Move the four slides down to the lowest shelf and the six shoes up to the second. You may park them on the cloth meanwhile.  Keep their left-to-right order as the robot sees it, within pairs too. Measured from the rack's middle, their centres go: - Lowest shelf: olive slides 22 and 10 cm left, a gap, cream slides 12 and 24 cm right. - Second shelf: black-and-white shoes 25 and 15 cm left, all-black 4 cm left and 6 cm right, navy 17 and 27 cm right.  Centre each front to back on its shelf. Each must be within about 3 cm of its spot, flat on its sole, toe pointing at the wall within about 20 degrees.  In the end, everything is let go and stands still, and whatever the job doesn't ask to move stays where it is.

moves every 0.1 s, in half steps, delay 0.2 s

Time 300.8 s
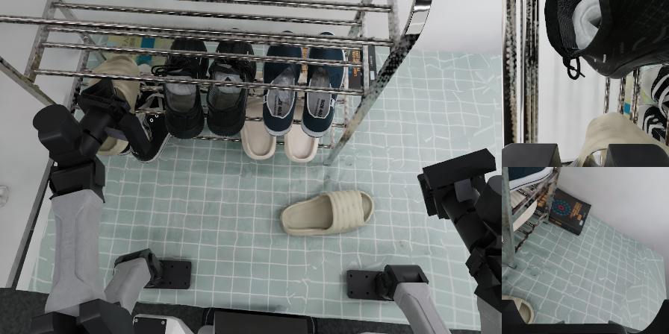C572 R594661294507559581588459523049 L424657349531523592502597476009

L503480501509502505492
L503482501508502503492
L503480501508502503492
L503482501508502503492
L503480501508502503492
L503482501508502503492
L503480501508502503492
L503480501508502503492
L503480501508502503492
L503482501508502503492
L503482501508502503492
L500482500507500506492
L498480487512500503492
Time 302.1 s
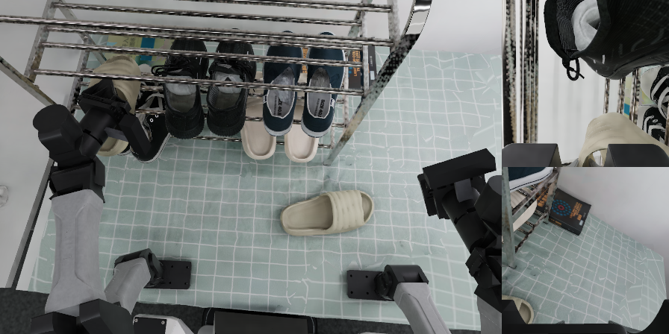C572 R594661294507559581588459523049 L425658349532523592502597476009

L498478477516498501492
L500500440509488500492
L507532412499478498492
L512542384490472498492
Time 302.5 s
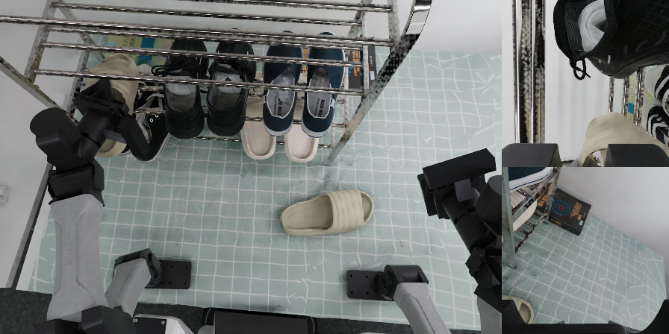C572 R594661294507559581588459523049 L425655346531519593501598479009

L516546369483466497492
L518550365481472498492
L518562365477476498492
L514590379471484498492
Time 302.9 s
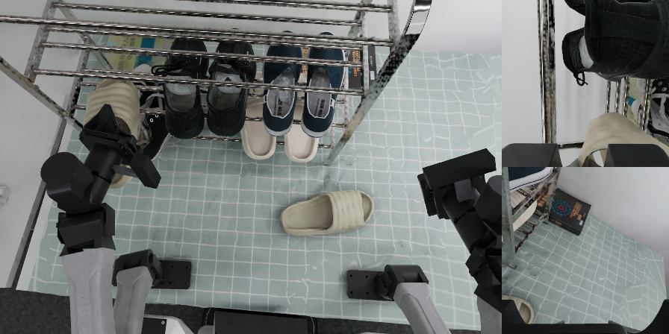C572 R594661294507559581588459523049 L430652326523515596500599485009

L516610393466492498492
L522618419467502500492
L530622442467512500492
L547608478477518498492
